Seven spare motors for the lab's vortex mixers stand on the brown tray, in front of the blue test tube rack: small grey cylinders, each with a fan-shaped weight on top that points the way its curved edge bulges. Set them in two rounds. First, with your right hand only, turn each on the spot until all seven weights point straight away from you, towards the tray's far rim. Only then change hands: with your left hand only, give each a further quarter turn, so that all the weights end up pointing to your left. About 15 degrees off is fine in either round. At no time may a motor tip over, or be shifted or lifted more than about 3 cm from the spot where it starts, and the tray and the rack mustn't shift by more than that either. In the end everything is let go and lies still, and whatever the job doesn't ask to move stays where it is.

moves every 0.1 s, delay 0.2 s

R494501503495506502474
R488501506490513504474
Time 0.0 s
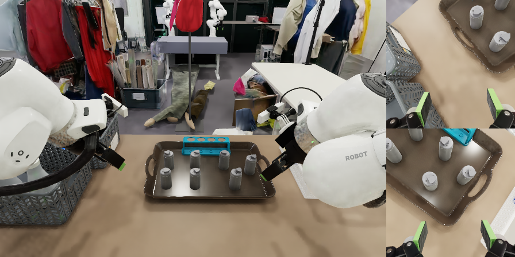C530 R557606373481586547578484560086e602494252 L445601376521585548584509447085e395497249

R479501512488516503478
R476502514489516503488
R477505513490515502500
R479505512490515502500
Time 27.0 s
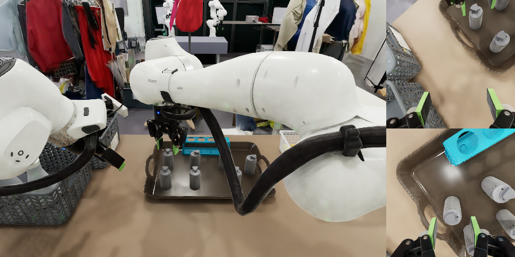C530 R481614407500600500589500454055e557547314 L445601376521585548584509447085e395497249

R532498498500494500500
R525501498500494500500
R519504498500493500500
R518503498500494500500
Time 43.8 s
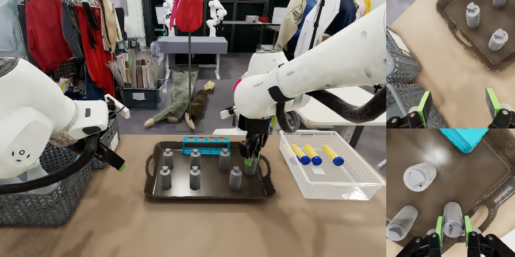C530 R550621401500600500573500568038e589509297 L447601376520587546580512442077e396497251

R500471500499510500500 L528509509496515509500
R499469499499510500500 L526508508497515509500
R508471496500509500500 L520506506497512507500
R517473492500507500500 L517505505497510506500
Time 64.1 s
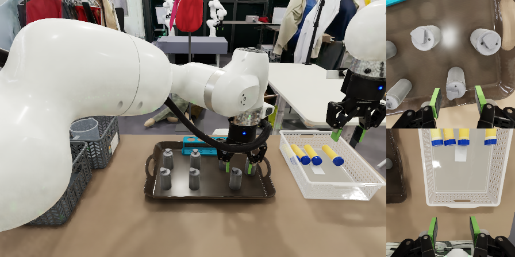C530 R602585378499600500600501498054e604495261 L535615385503600500599497483054e448533302

L514496513501519495500
L515500517501519495500
L515502515501518495500
L514501513502518496500
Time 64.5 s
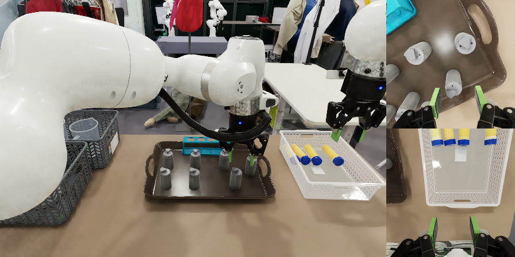C530 R602585378499600500600501498054e604495261 L538611388509600500590492456054e447533304

L513501512502519496500
L511502512503519496500
L510502512503518495500
L509501511503518495500
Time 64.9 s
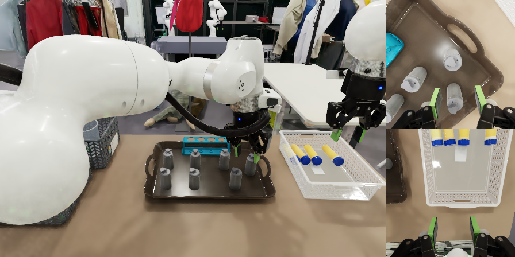C530 R602585378499600500600501498054e604495261 L544611393515599500573488433054e449541308

L509501510503518496500
L505502506502510498500
L505501504502510497500
L505500504503514497500
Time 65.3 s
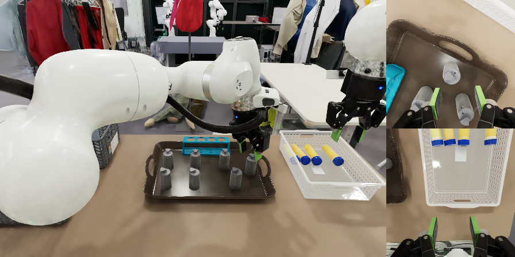C530 R602585378499600500600501498054e604495261 L547612398521598499554488417054e449547312

L503501505503510497500
L503502506503511497500
L505501505505516496500
L503501505505518495500
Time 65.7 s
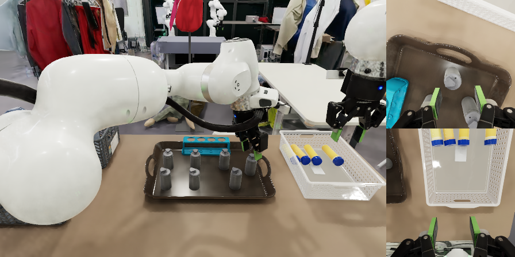C530 R602585378499600500600501498054e604495261 L549612399525597499539489408054e449549313

L503502505505518495500
L502502502505518495500
L502500501506518495500
L500501500503510497500
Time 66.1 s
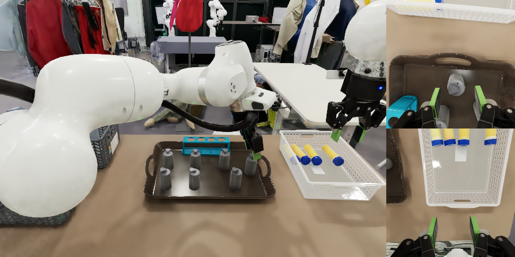C530 R602585378499600500600501498054e604495261 L550612401531595499513495401054e447548314

hold
hold
hold
hold
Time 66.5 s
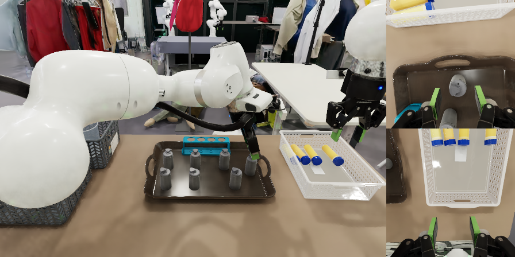C530 R602585378499600500600501498054e604495261 L550612401534594499500498400054e445546315

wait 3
L500509500
L501516500501500500500
L501518500
L501513500
L499508500501500500500
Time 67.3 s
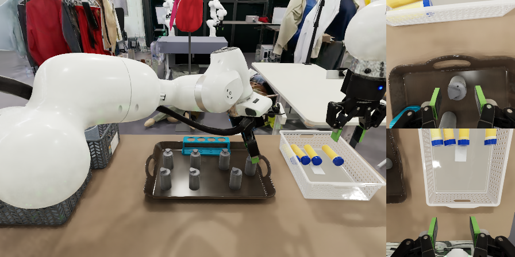C530 R602585378499600500600501498054e604495261 L551616401534594499501499400054e445547315

L499508500
L500508500
L499506500
L499504501501500500460
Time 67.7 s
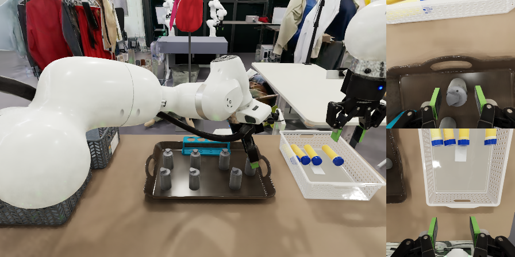C530 R602585378499600500600501498054e604495261 L551620401534594500501499400054e445547315

L499505501501500500460
L500501500501496501460
L499497500500491501460
L499496500501485500466
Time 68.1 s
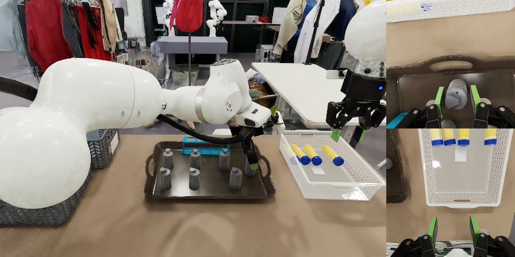C530 R602585378499600500600501498054e604495261 L551622401534594500502500400037e445546315

L499497500501481500466
L498499500501480500466
L499499499500480501490
L498499501500480501490
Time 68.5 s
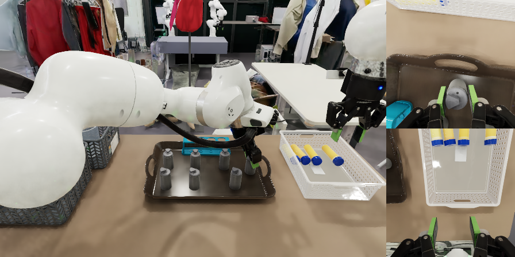C530 R602585378499600500600501498054e604495261 L551621401533594508525500403034e445543312

L498499501501481501490
L499498501501481500490
L498499500501480500490
L497498501501480500490
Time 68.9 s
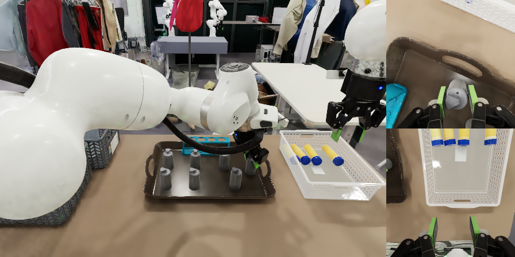C530 R602585378499600500600501498054e604495261 L551622401529594517552499414034e448540308

L498498501501480501490
L498498501501480501490
L498498502501480501490
L499499502501480500490
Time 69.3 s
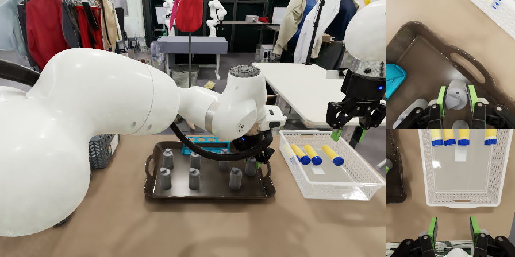C530 R602585378499600500600501498054e604495261 L551622401523594525574500433034e451539304

L499499502500480500490
L499498502500480501490
L498497502501480501490
L499497502501480501490
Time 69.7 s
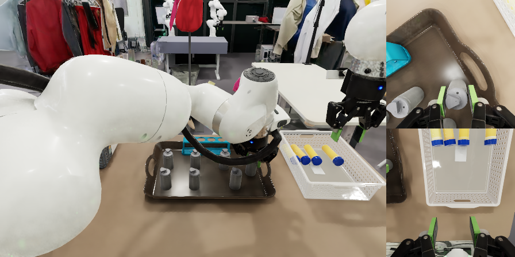C530 R602585378499600500600501498054e604495261 L551622401514594530591499458034e455541301

L499498501501480501490
L499498502500480501490
L499498502501481500490
L499498502500489500490
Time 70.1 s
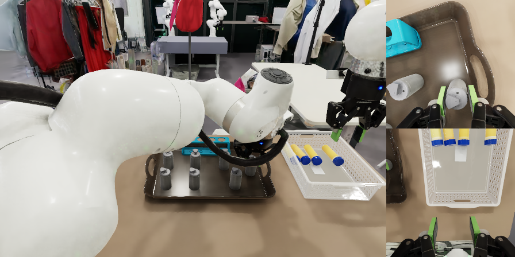C530 R602585378499600500600501498054e604495261 L550622401504594533599500487034e459545300

L499497502500497500490
L499497501
L499498501
hold
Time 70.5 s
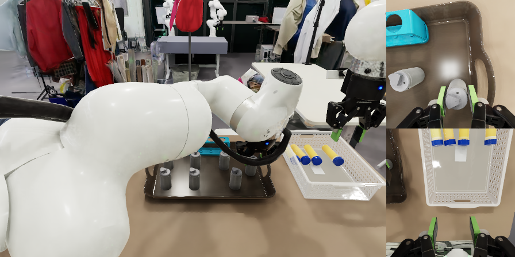C530 R602585378499600500600501498054e604495261 L550622401499594533600501500034e461550300

hold
hold
hold
hold
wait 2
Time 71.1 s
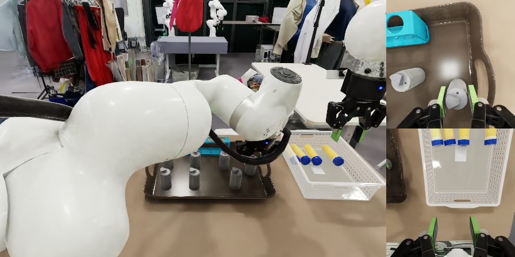C530 R602585378499600500600501498054e604495261 L550621401500594533600500500034e461550300

L500500500500500500519
L500501500500500500519
L501490500498508501519
L500480499497516503512
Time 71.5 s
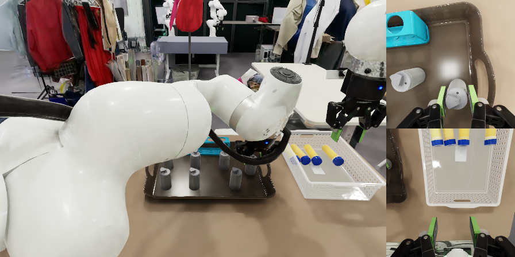C530 R602585378499600500600501498054e604495261 L550621402500594534600500500038e460549300

L497476500495519503500
L495481501495519502500
L486491505496519501500
L475496508497518501500
